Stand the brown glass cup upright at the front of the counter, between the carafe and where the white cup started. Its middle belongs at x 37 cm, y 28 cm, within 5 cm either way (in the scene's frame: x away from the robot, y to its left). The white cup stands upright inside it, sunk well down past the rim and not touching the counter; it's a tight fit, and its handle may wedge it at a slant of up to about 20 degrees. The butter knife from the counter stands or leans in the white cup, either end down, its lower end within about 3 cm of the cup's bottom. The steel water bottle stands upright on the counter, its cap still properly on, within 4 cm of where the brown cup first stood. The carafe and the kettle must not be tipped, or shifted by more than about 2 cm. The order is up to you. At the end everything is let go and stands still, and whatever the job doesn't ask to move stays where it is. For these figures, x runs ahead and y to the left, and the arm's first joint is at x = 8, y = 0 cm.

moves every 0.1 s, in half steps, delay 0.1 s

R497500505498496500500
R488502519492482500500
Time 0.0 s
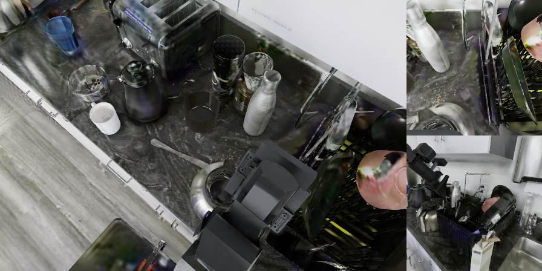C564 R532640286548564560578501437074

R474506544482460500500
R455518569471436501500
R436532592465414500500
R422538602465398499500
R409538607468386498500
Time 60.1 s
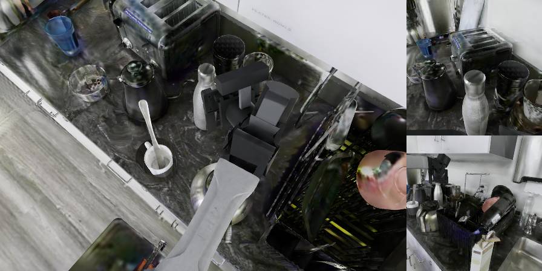C564 R509634338461533586591502541074

hold
hold
hold
hold
hold
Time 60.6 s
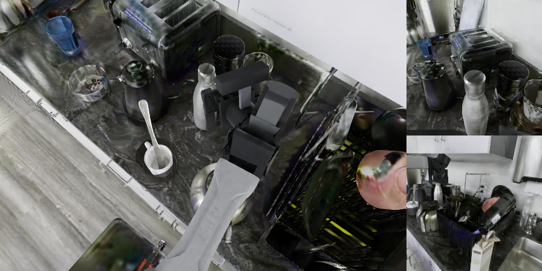C564 R509634338461533586591502541074

hold
hold
hold
hold
hold
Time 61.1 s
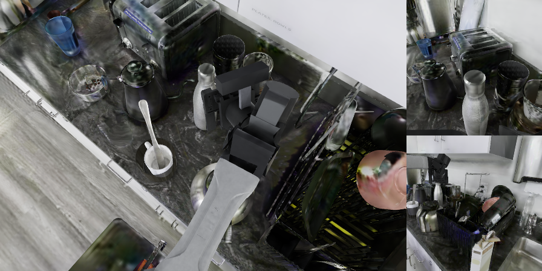C564 R509634338461533586591502541074

done
